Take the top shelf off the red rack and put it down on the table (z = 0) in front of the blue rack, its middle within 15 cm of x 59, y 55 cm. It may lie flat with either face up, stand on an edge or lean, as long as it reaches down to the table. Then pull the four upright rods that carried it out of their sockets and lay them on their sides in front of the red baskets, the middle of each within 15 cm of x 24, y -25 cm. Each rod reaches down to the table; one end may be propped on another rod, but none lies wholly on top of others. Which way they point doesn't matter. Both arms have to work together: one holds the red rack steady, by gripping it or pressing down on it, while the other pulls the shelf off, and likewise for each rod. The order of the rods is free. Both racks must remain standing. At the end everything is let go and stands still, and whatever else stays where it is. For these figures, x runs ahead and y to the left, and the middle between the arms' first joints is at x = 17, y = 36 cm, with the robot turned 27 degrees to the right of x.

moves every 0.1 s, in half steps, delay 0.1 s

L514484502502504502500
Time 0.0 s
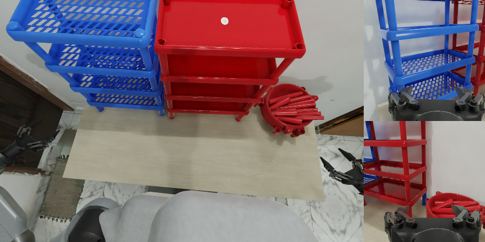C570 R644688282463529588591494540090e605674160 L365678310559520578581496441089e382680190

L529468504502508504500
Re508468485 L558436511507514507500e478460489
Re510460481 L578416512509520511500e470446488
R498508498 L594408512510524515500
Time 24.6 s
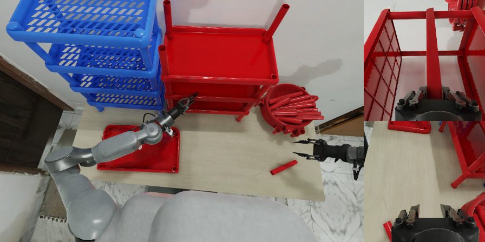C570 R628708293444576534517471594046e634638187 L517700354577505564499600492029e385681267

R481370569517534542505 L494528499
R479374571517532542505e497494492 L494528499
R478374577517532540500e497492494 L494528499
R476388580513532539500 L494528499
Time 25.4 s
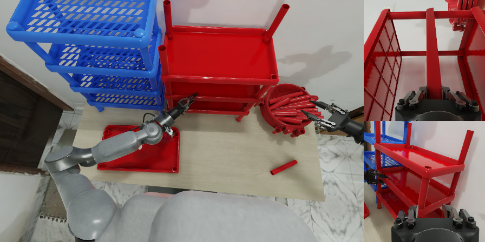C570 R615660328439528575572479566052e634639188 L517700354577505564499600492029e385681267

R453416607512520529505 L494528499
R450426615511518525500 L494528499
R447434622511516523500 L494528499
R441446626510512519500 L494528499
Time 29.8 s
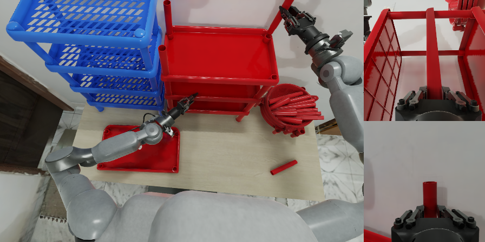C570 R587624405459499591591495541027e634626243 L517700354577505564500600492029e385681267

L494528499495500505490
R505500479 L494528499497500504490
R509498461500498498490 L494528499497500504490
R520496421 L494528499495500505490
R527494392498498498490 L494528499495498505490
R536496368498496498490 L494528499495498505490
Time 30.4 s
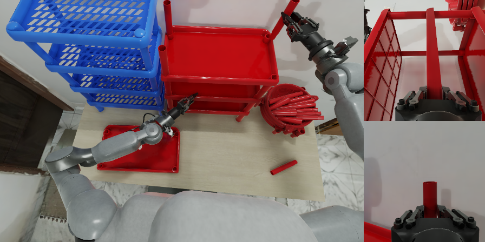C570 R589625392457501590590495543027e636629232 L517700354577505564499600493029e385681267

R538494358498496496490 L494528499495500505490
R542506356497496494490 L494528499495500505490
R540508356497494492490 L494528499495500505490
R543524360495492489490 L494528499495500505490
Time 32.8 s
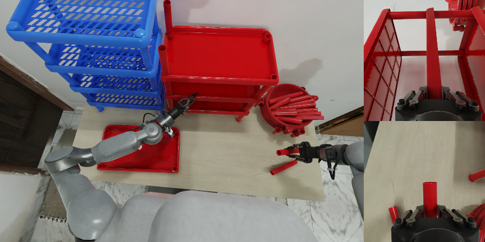C570 R627733285474595514480480596027e635634190 L517700354577505563499600493029e385681267

R506638455481466462490 L494528499495498505490
R501628462484470470490 L494528499495498505490
R500620466487478477490 L494528499495500505490
R495604474490486487490 L494528499495500505490
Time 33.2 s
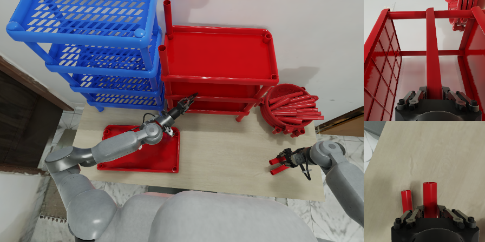C570 R631757280496600503460496591027e637633201 L517700354577505564499600492029e385681267

R496594480493492493490 L494528499495500505490
R498572488496496497490 L494528499497500504490
R498558488 L494528499497500504490
R501532492498498498514 L494528499495500505490
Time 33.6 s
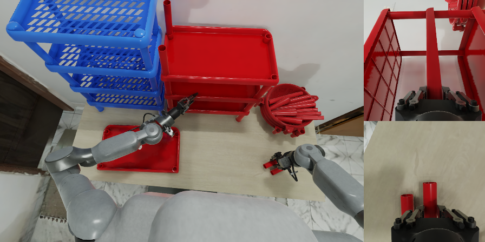C570 R630772278498600501457499590027e638635210 L517700354577505564499600493029e385681267

R501514492498498498514 L494528499495500505490
R499502496498500500513 L494528499495500505490
R499502496 L494528497495498505490
R501502496 L494528499495498505490
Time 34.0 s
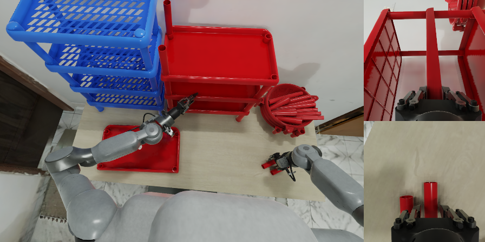C570 R630773278499600500456500590040e638635212 L517700354577505564499600493029e385681267

L494528499495500505490
L494528499
L494528499
L494528499
L494528499
R500480498 L494528499
R500458500 L494528499
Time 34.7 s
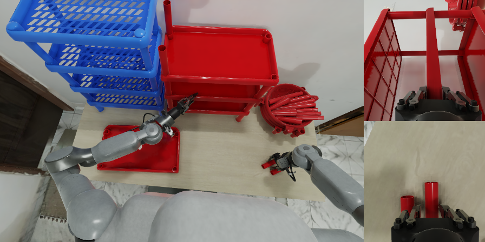C570 R630773277499600499456500590040e638635211 L517700354577505564499600492029e385681267

R491418511502502504500 L494528499
R482388516505506507500 L494528499
R455376530507512521500 L494528499
R430378537504518534500 L494528499
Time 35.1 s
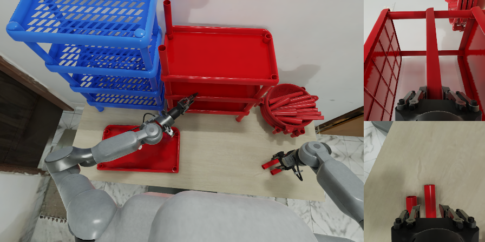C570 R626757277493600498458499591040e638634203 L517700354577505564499600492029e385681267

R423382542505520536500 L494528499
R421382544505520536500 L494528499
R418384541503520538506 L494528499
R421384542505520538506 L494528499
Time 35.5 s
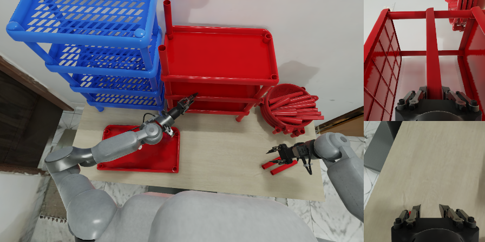C570 R608735282467594500473490596041e637634198 L517700354577505564499600492029e385681267

R422386540505520536506 L494528499
R422384538503520538500 L494528499
R418386539503520538500 L494528499
R420388538503520536500 L494528499
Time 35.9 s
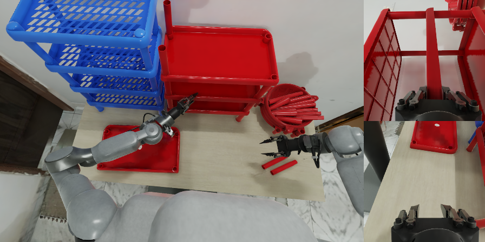C570 R588710290440579508493484599047e637635197 L517700354577505564499600492029e385681267

R414390539503518536505 L494528499
R412392541503518536500 L494528499
R411396544504518534505 L494528499
R407398544504516534500 L494528499
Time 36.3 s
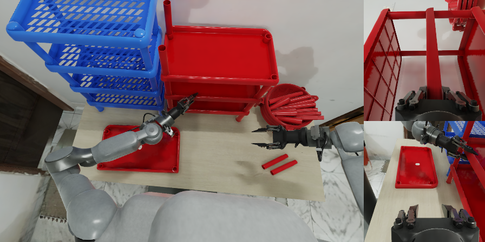C570 R571692297425563517509484598051e637636197 L517700354577505564499600492029e385681267

R403400545504516534500 L494528499
R401404547504516532500 L494528499
R397410549504514530500 L494528499
R395412550504514530500 L494528499
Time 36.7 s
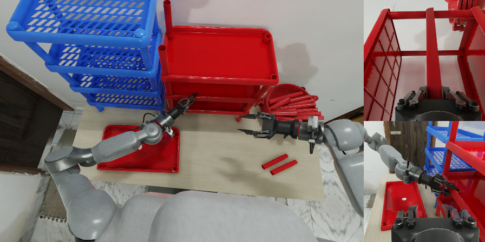C570 R551672308415543529526487596053e637636199 L517700354577505564499600492029e385681267

R394418552505514528500 L494528499
R392424552505512526500 L494528499
R388430554505510524500 L494528499
R384434557505510524500 L494528499
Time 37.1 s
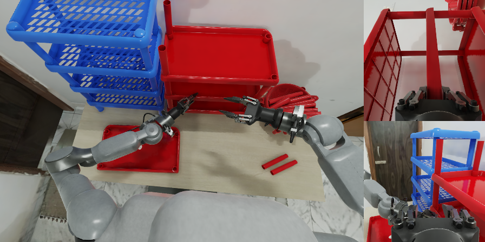C570 R528653322412522543541490591053e638634212 L517700354577505564499600492029e385681267

R381440559505510522505 L494528499
R379446560504508520505 L494528499
R377452562506506517500 L494528499
R377454566506508515500 L494528499
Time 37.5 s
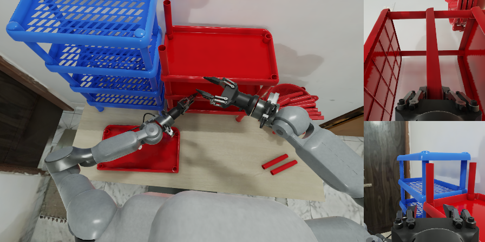C570 R509642335414508551550493586057e637632230 L517700354577505564499600492029e385681267

R383466565505506511500 L494528499
R386472559505502509500 L494528499
R403486549 L494528499
R416494541 L494528499
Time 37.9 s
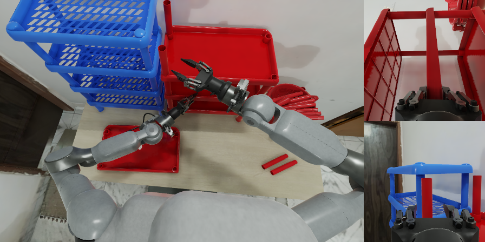C570 R489636349417500556556494583058e629631254 L517700354577505564499600492029e385681267

R436496532 L494528499
R449496527 L494528499
R471496514 L494528499
R488496503 L494528499
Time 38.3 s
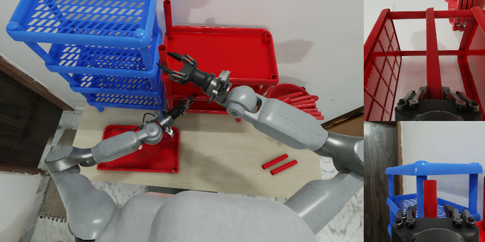C570 R477636356416500555555494584058e622630267 L517700354577505564499600492029e385681267

R500496500 L494528499
R502496500 L494528499
R502496500 L494528499
R500496500 L494528499
L494528499
L494528499
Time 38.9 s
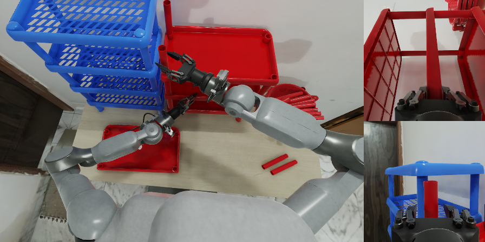C570 R477636356416499555555494584058e621630268 L517700354577505564499600492029e385681267

L494528499
L494528499
L494528499
R502498502500502502460 L494528499
R502498502500502502460 L494528499
R502500500500500500460 L494528499
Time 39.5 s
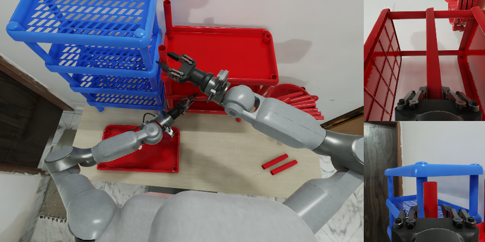C570 R477635356417499555555495583038e621630268 L517700354577505564499600492029e385681267

R502498502500500500472 L494528499
R502498502500500500474 L494528499
R502498502500500500474 L494528499
R502486502500500500474 L494528499
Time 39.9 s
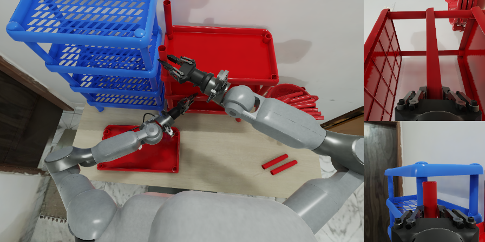C570 R477635356417499555555495583027e621630268 L517700354577505564499600492029e385681267

R500476502 L494528499
R500454500 L494528499
R500432500 L494528499
R500424498506500503490 L494528499
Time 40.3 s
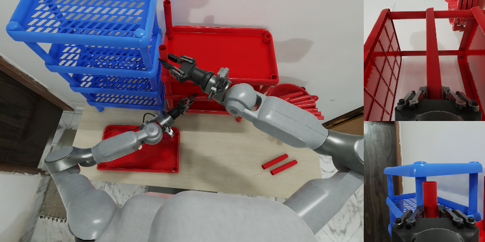C570 R477632356417502555555497583027e621629268 L517700354577506563499600492029e385681267

R498432498506500503490 L494528499
R498480502 L494528499
R500490502 L494528499
L494528499
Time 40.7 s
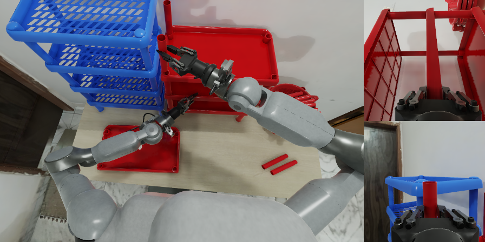C570 R477624356417499555555495583027e622626267 L517700354577506563499600492029e385681267

L494528499
L494528499
L494528499
L494528499
L494528499
R515502488 L494528499
R531504474 L494528499
R562510452500498498490 L494528499
R585516437499498496490 L494528499
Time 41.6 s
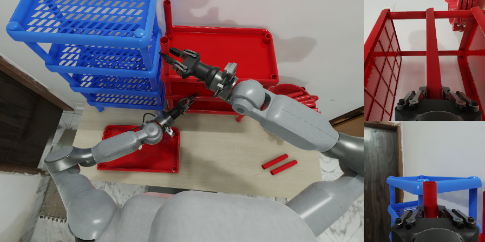C570 R482625350416499554554495584027e626627259 L517700354577506563499600492029e385681267

R610524428497498494490 L494528499
R619532422497498492490 L494528499
R626538426498498488490 L494528499
R624544426498498486490 L494528499
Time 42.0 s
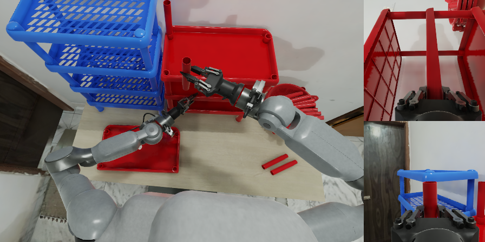C570 R499630336414505550550493586027e635630238 L517700354577506563499600492029e385681267

R624550432498496486490 L494528499
R624556432496496484490 L494528499
R623564440496496480490 L494528499
R622568442497494478490 L494528499
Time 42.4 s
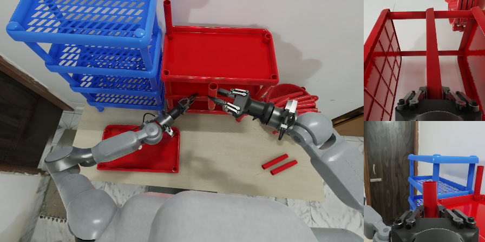C570 R524642318412518543542488590027e638635209 L517700354577506563499600492029e385681267

R619576449497494476490 L494528499
R615584451497492474490 L494528499
R609594454496490472490 L494528499
R606598458496490470490 L494528499
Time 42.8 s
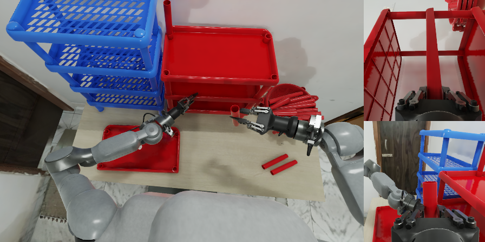C570 R546659306413535535531482593027e636637195 L517700354577506563499600492029e385681267

R600604459496488468490 L494528499
R596606462496486466490 L494528499
R590614466495484464490 L494528499
R587616471495484462490 L494528499
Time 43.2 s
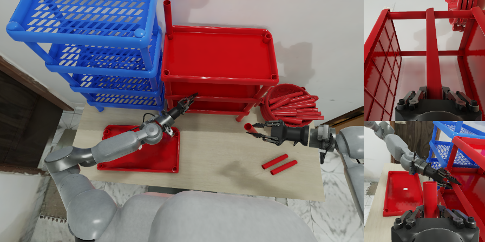C570 R567680298422557526515477596027e635636191 L517700354577506563499600492029e385681267

R579622472495482460490 L494528499
R573622475495480460490 L494528499
R569626475495480460490 L494528499
R570626477495480460490 L494528499
